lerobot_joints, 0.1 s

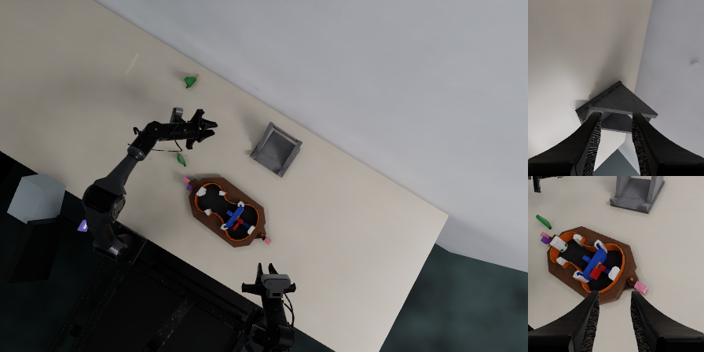R joints 6 54 -46 31 54 -25, 225 -183 244, 49 48 -72, 42 -86 -29, 29. L joints 5 123 -89 -63 43 -30, 535 220 134, 56 -54 -63, 74 -1 67, 30. Camera 399 -84 1314, 7 5 -100, 50 -86 -1
{"right_j1.pos": 6.0, "right_j2.pos": 54.0, "right_j3.pos": -45.8, "right_j4.pos": 30.9, "right_j5.pos": 54.3, "right_j6.pos": -25.3, "right_grip.pos": 29, "left_j1.pos": 4.8, "left_j2.pos": 122.8, "left_j3.pos": -88.7, "left_j4.pos": -63.0, "left_j5.pos": 42.7, "left_j6.pos": -29.8, "left_grip.pos": 30}

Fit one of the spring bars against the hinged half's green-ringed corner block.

{"right_j1.pos": 6.0, "right_j2.pos": 54.0, "right_j3.pos": -45.8, "right_j4.pos": 30.9, "right_j5.pos": 54.3, "right_j6.pos": -25.3, "right_grip.pos": 30, "left_j1.pos": 7.6, "left_j2.pos": 125.2, "left_j3.pos": -89.5, "left_j4.pos": -69.2, "left_j5.pos": 40.1, "left_j6.pos": -34.9, "left_grip.pos": 29}
